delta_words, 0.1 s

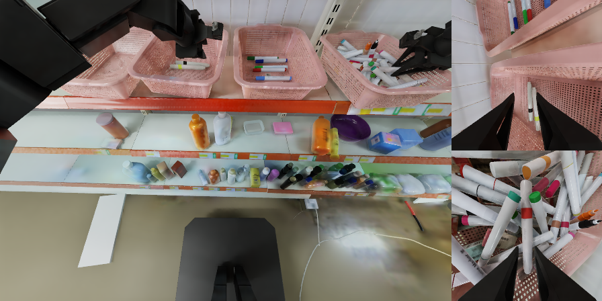R 540 265 445, -8 90 42, 15 -41 90, 26. L -71 234 500, 36 69 63, -10 70 -71, 37. Base. Camera 338, 0 87 50, 100 0 0

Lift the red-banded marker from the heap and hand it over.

R left 7 down 2 away 2 tipleft 1 close 26 L right 10 up 8 near 8 tipaway 4 cw 1 open 1
